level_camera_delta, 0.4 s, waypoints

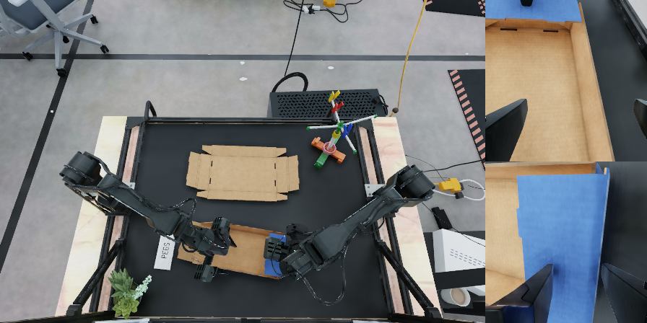R 121 960 116, -40 92 7, 90 40 -14, 36. L -44 940 105, 67 68 -31, -28 -16 -95, 80. Camera 1025, 0 91 42, 100 0 0

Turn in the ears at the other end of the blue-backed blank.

R499503499499500493499 L486489495496481511480
